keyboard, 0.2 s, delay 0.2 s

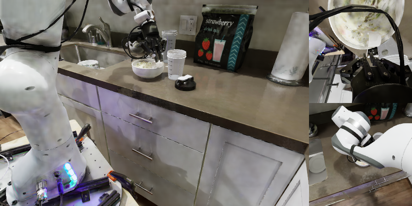R 21 245 814, 29 79 -53, 87 1 49, 20. Camera 352, 0 51 86, 100 0 0

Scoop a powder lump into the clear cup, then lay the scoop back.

> d2 f5 s3 x1
